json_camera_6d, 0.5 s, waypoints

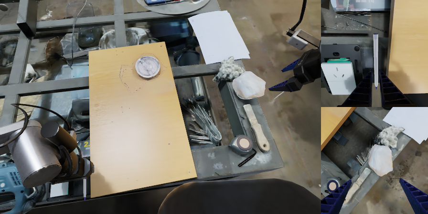R 375 -90 628, -42 18 89, 65 -63 43, 103. L -249 223 630, 1 45 89, 99 -16 7, 16. Camera 668, 0 -44 -90
{"right": {"position": [0.375, -0.090, 0.628], "rotation": [-0.639, -0.755, -0.149, 0.645, -0.631, 0.430], "gripper": 0.103}, "left": {"position": [-0.249, 0.223, 0.630], "rotation": [-0.172, -0.878, 0.447, 0.985, -0.156, 0.073], "gripper": 0.016}}

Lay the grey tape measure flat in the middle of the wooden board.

{"right": {"position": [0.319, 0.026, 0.622], "rotation": [-0.864, -0.467, -0.189, 0.350, -0.826, 0.441], "gripper": 0.089}, "left": {"position": [-0.248, 0.177, 0.547], "rotation": [-0.174, -0.885, 0.432, 0.985, -0.158, 0.074], "gripper": 0.082}}
